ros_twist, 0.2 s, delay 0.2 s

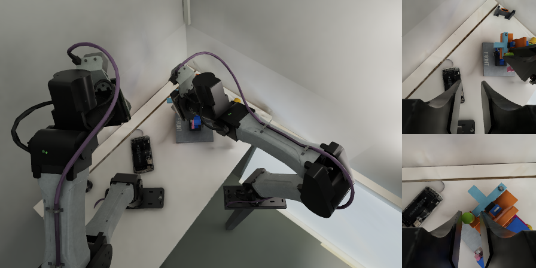R 252 54 200, 59 70 -41, 76 -65 -2, 24. L 164 182 325, 85 -9 -51, 0 -99 17, 26. Camera -192 -8 837, 47 -2 -88, -2 -100 1

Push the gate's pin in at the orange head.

right_twist: {linear: {x: 0.001, y: 0.000, z: -0.002}, angular: {x: 0.00, y: 0.00, z: 0.00}}
right_gripper: {position: 0.025}
left_twist: {linear: {x: 0.000, y: 0.000, z: 0.000}, angular: {x: 0.00, y: 0.00, z: 0.00}}
left_gripper: {position: 0.027}
